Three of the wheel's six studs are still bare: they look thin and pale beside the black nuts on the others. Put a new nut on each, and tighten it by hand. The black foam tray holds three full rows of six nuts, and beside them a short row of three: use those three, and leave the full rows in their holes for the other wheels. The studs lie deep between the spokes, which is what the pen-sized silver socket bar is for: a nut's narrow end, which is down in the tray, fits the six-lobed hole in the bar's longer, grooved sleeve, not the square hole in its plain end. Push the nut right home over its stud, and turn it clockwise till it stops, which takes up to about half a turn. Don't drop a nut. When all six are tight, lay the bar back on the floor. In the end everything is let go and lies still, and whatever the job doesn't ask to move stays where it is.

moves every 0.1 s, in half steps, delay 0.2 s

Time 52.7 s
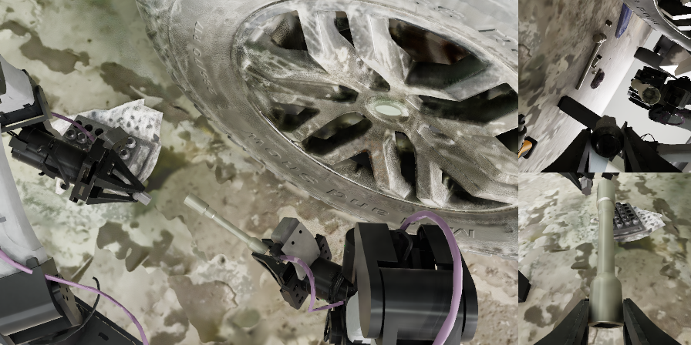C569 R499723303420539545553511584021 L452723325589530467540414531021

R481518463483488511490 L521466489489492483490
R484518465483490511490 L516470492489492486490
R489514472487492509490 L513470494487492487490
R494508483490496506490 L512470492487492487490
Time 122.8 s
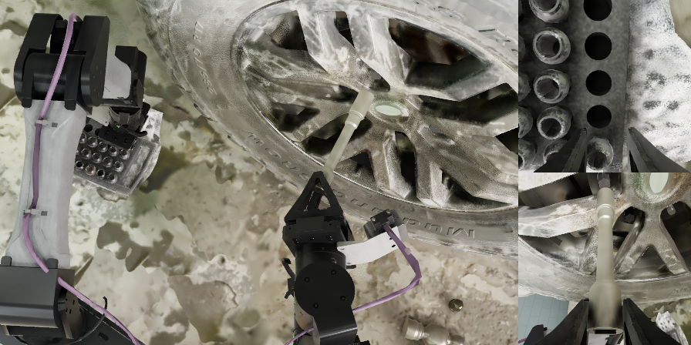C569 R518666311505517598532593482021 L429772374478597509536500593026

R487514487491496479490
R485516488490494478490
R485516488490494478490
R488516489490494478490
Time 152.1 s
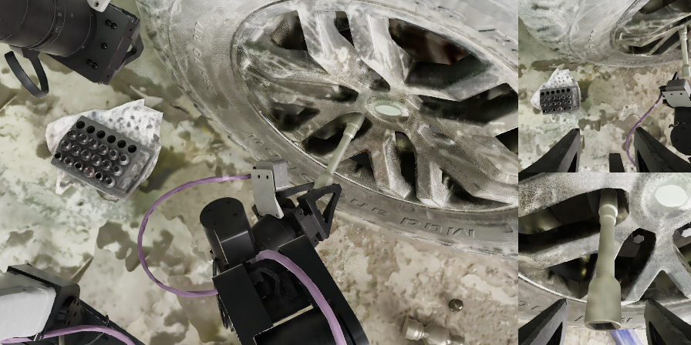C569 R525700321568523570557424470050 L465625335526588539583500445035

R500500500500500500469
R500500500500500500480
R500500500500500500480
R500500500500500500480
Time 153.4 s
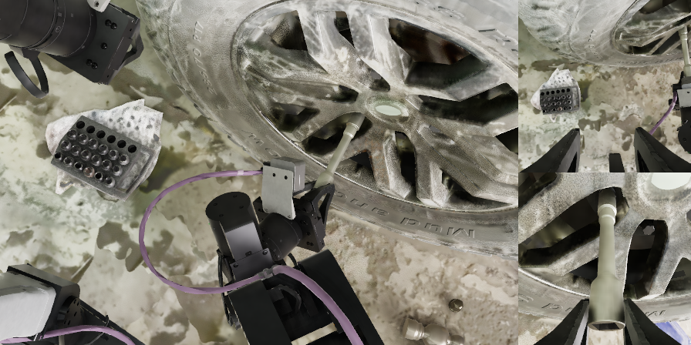C569 R524699321558535574578450462021 L465625335526588539583500445035

R491466527564496614490
R498468523550498589490
R504470517538500566490
R504470517530502550490
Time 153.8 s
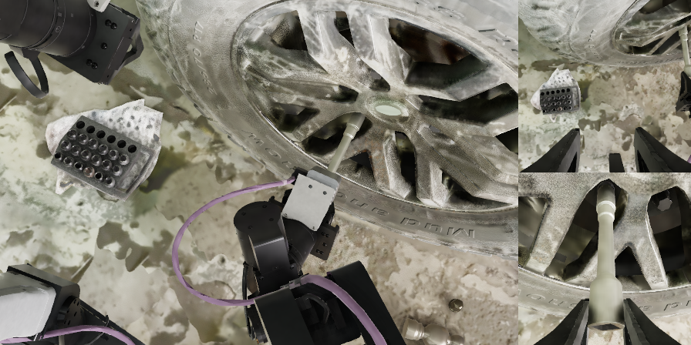C569 R524700321540541582590497457021 L465625335526588539583500445035

R504468517524502537490
R504468517521504532490
R504468517519504530490
R504468517518504529490
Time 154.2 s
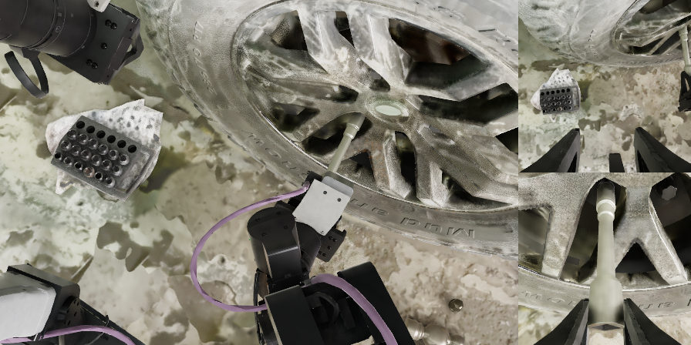C569 R523700321535541585590511458021 L465625335526588539583500445035

R505468516520502528490
R505470516518504524490
R504470517516504518490
R503472515516504514490
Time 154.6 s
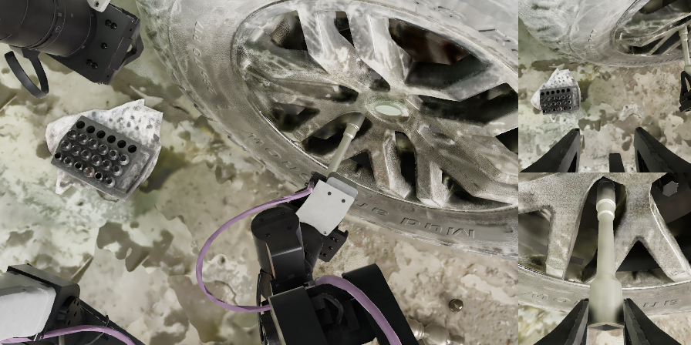C569 R523700321532541585589517458021 L465625335526588539583500445035

R504472514514504510490
R504472514513504509490
R504472514513504509490
R504472514513504509490
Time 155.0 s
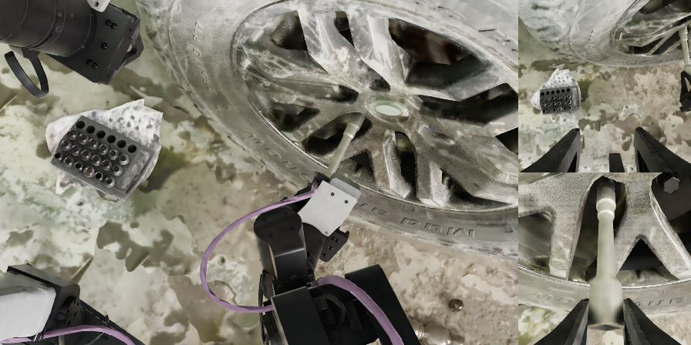C569 R523700321530542586589521458021 L465625335526588539583500445035

R504472514514504507490
R505472516513504506490
R505472516513504506490
R504472514513504506490
R504474514503504493490
R503478512494502483490
R494460523514500515490
R482444535536498548490
R493458526536500553490
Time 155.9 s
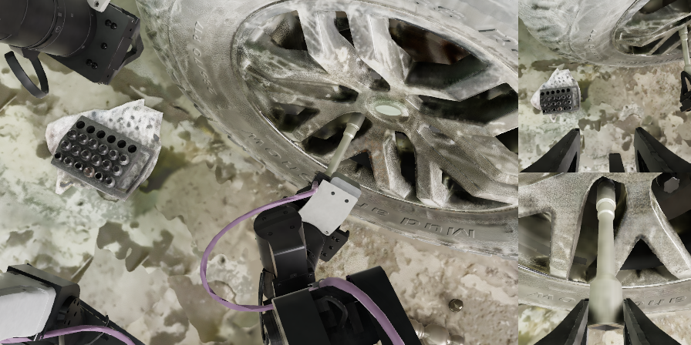C569 R523699321530543585588521458021 L465625335526588539583500445035

R508472516534502552490
R508472516528504537490
R505474516522504524490
R505474516519506514490
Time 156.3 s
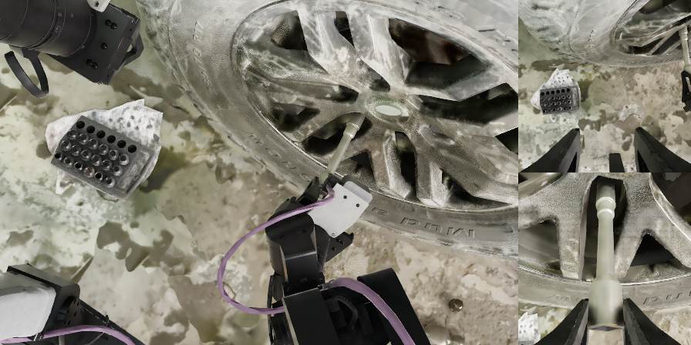C569 R523699322521542588583541461021 L465625335526588539583500445035

R505474516516506511490
R505476516515506509490
R506476517517506508490
R507476515516506506490
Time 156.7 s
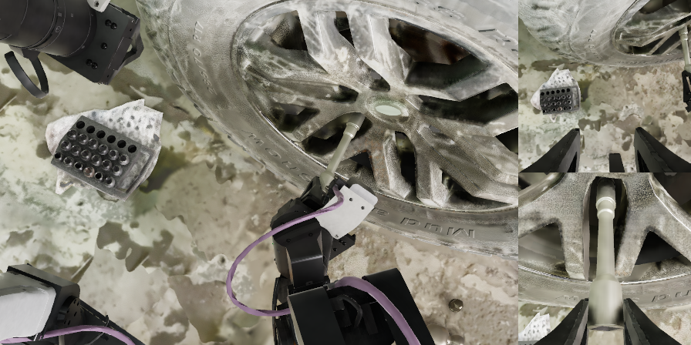C569 R523699322520541589581544461021 L465625335526588539583500445035

R507476515515506505490
R508476516515506505490
R508476516514506503490
R507476515514506503490
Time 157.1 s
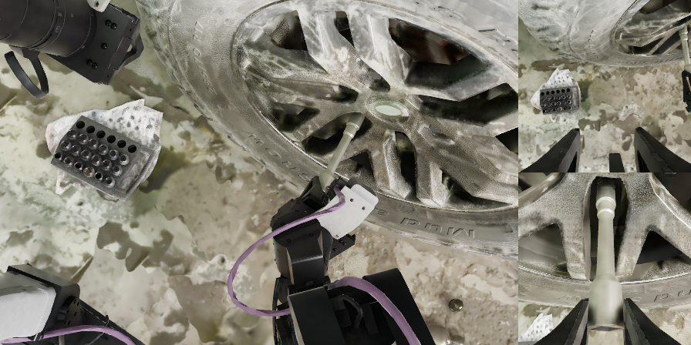C569 R522699322520541589580545461021 L465625335526588539583500445035

R507476515514506503490
R507476515514506503490
R506482513505504490490
R505486511497502476490
R497462521518500510490
R487438532540498543490
R498458523539500549490
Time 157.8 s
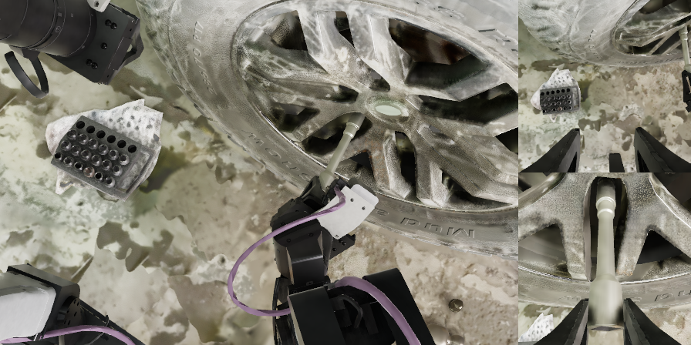C569 R522699322520541589580545461021 L465625335526588539583500445035

R509478513533502543490
R509480513526504529490
R507478515521504518490
R506478513516506514490
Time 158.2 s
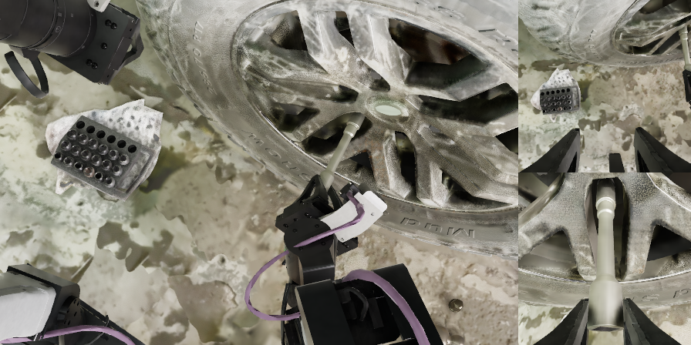C569 R522698322513537592572561466021 L465625335526588539583500445035

R506480513514506510490
R506480513513506509490
R507480515514506507490
R507480515513506506490
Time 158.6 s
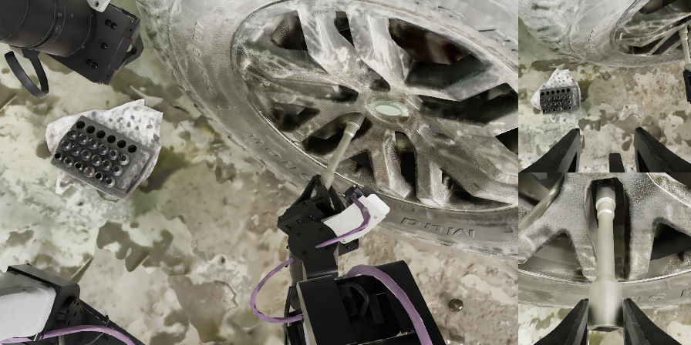C569 R522698322512535593569564467021 L465625335526588539583500445035

R506480513513504506490
R508480512512504504490
R509480513512504504490
R506480513512506504490
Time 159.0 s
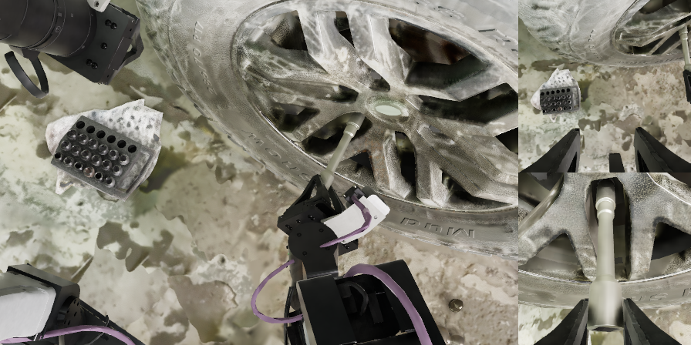C569 R522698322511535593568565467021 L465625335526588539583500445035

R506480513512506504490
R506480513512506504490
R508484512508504502490
R506488510507504500490
R504490507503502498490
R500494504500500496490
R499496503497500492490
R500498500495500492490
R499500498492498488490
R500502496489498486490
R497502492489498486490
R495502489490498485490
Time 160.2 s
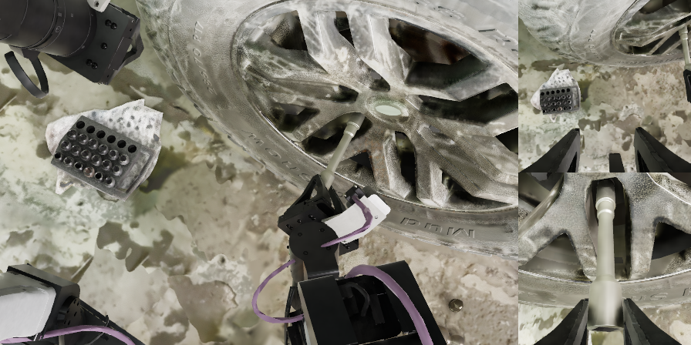C569 R522698322511536593568565467021 L465625335526588539583500445035

R491500479490500485490
R488498470493500485490
R482498454494502487490
R478496443497504488490
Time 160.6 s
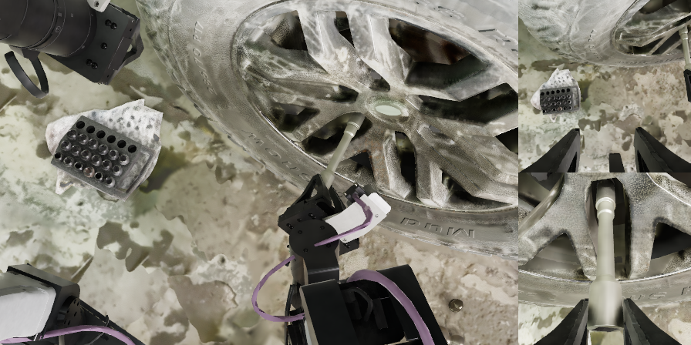C569 R522697322511537592568565466021 L465625335526588539583500445035

R478510429490504480490
R482520416484502475490
R505522411467498445490
R526524407452496419490
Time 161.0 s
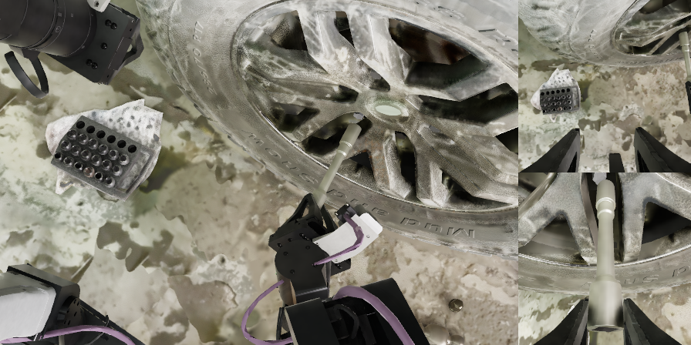C569 R519699313512540591568563463021 L465625335526588539583500445035

R552496422441496386490
R569478430431494364490
R578460440426492348490
R579446449423492340490
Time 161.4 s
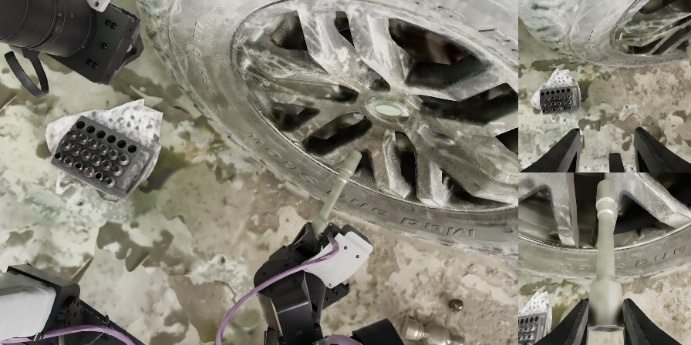C569 R520699303523549584582537456021 L465625335526588539583500445035

R575442454420494335490
R569436456419496333490
R562432460422498341490
R555432467427502350490
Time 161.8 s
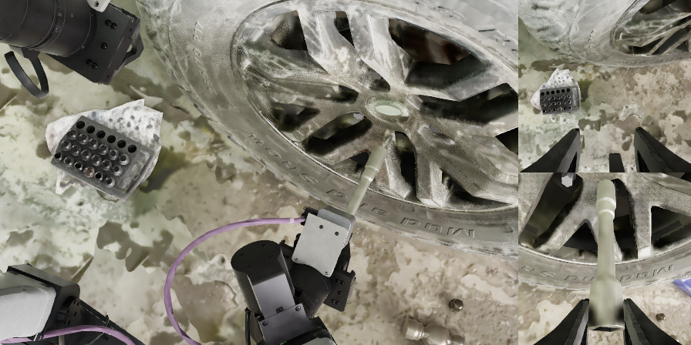C569 R529690301551547572586471458021 L465625335526588539583500445035

R551452465433504370490
R545466466441506390490
R540482467452508419490
R536492475461510439490
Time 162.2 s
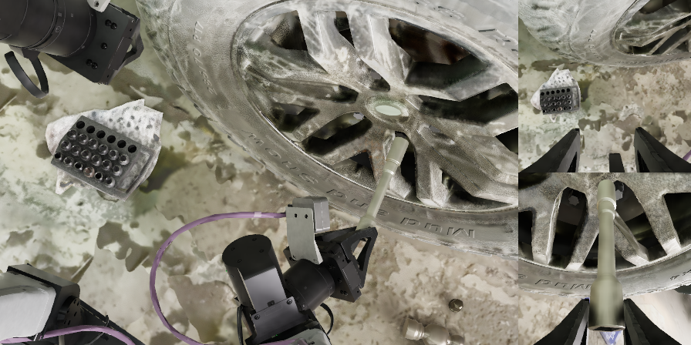C569 R536683299571527565553419476021 L465625335526588539583500445035

R529492482473512458490
R521494484478510469490
R514498481482508476490
R509500480481508479490
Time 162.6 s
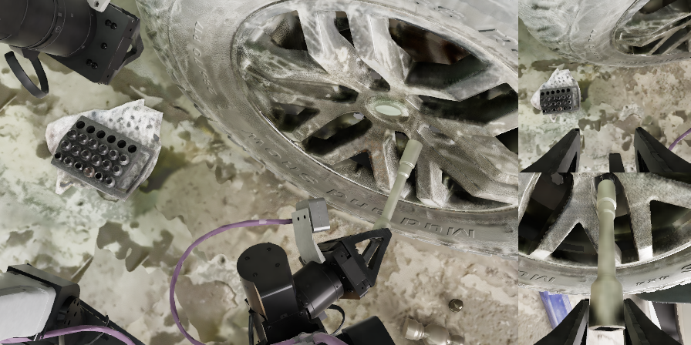C569 R541682298577518561533407486021 L465625335526588539583500445035

R505504478483508480490
R504506476481506481490
R505506478481506481490
R503508479481506481490
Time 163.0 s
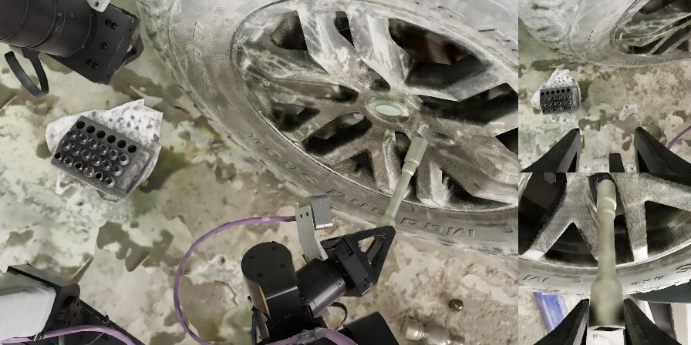C569 R542681298578517561531406485021 L465625335526588539583500445035

R503508479483506485490
R504508483487504487490
R500504488490502492490
R498504494495500496490
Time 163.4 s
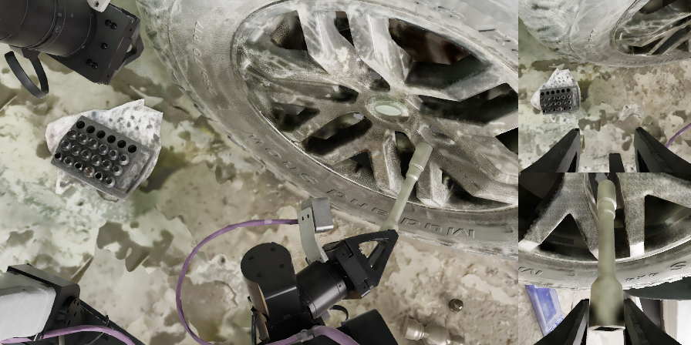C569 R543681297580515558526404489021 L465625335526588539583500445035

hold
hold
hold
hold
